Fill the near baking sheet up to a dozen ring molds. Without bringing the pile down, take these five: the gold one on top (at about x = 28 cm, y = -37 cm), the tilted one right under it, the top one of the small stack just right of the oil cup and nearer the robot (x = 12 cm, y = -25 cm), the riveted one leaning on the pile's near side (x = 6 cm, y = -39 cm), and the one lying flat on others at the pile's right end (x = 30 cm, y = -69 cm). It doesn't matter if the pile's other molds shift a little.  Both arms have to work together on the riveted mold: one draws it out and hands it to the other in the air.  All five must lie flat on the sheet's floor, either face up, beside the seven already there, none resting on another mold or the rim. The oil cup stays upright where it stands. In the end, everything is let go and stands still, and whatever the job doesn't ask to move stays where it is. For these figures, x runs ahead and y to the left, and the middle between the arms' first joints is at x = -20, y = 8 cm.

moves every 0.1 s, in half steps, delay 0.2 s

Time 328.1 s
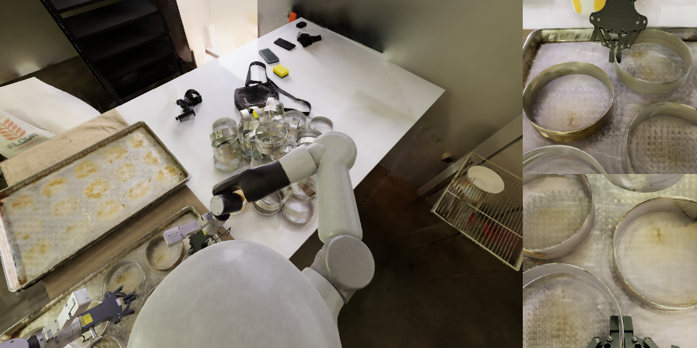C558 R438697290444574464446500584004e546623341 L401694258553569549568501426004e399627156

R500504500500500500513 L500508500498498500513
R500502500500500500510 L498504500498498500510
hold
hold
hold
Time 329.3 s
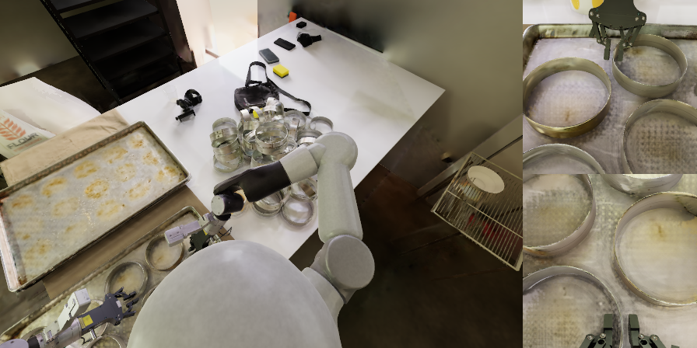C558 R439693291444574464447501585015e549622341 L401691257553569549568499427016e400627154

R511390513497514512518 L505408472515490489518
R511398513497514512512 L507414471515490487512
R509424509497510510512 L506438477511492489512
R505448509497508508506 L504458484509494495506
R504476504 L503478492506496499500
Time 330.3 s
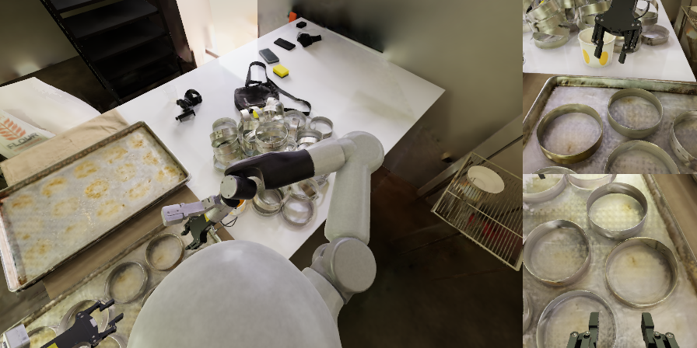C558 R442667293433567468457501590041e561618339 L403668249556556562574499433041e409629142

hold
hold
hold
hold
hold
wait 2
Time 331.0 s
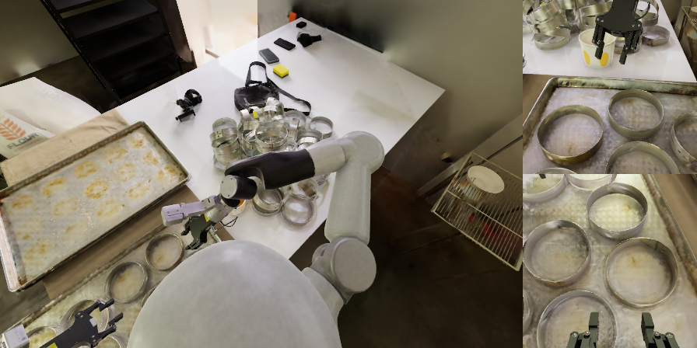C558 R442667293433567468457501590041e561617339 L403668249556555562574500433041e409629142

hold
hold
hold
hold
hold
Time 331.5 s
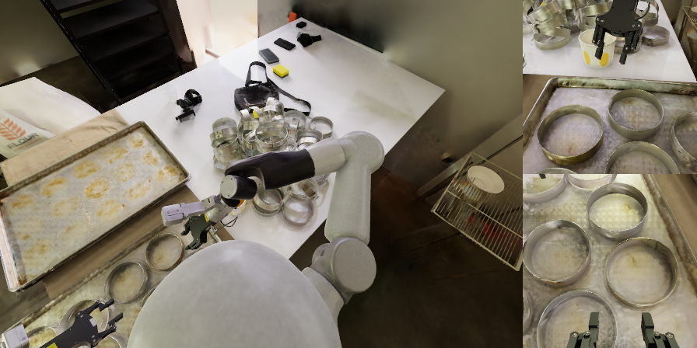C558 R442667293433567468457501590041e561617339 L403668249556555562574500433041e409629142

hold
hold
hold
hold
hold
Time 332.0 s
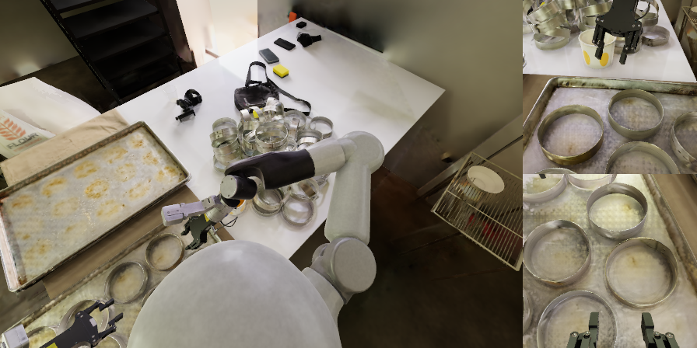C558 R442667293433567468457501590041e561617339 L403668249556555562574500433041e409629142

done
